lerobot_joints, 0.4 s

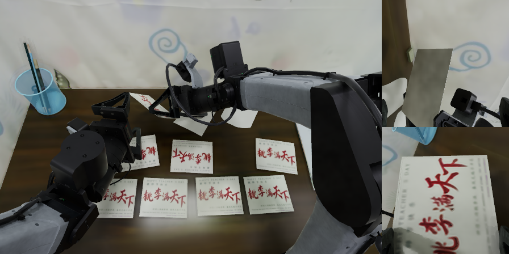R joints 11 110 65 -13 -55 8, 384 -16 98, 15 86 -49, 42 -51 -75, 89. L joints -31 86 20 50 -12 -103, 349 60 132, 92 -31 -25, 29 9 95, 98. Camera 62 -15 580, 48 -11 -87, -11 -99 6
{"right_j1.pos": 10.9, "right_j2.pos": 110.1, "right_j3.pos": 65.1, "right_j4.pos": -12.8, "right_j5.pos": -54.5, "right_j6.pos": 7.6, "right_grip.pos": 90, "left_j1.pos": -30.8, "left_j2.pos": 85.5, "left_j3.pos": 20.1, "left_j4.pos": 50.4, "left_j5.pos": -11.5, "left_j6.pos": -103.3, "left_grip.pos": 100}

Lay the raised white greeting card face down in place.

{"right_j1.pos": 8.5, "right_j2.pos": 101.1, "right_j3.pos": 56.2, "right_j4.pos": -2.5, "right_j5.pos": -62.3, "right_j6.pos": 33.2, "right_grip.pos": 87, "left_j1.pos": -32.3, "left_j2.pos": 90.3, "left_j3.pos": 24.7, "left_j4.pos": 51.9, "left_j5.pos": -13.7, "left_j6.pos": -105.0, "left_grip.pos": 100}
